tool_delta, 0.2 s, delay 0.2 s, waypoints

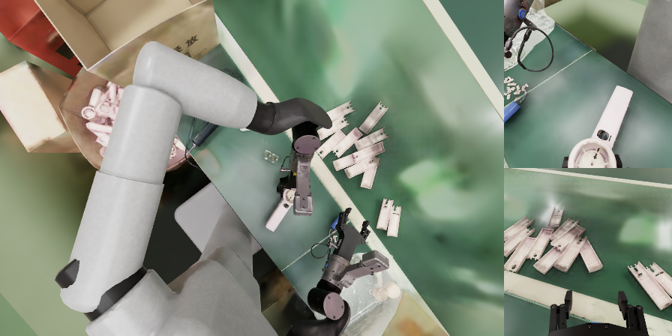R 321 669 -200, 52 47 71, 80 0 -59, 61. L 134 713 -129, 1 72 -69, -100 5 3, 60. Camera 762, 1 100 -7, 100 -1 0

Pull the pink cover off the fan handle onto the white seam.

R491467490506499496499 L492498492508502490459
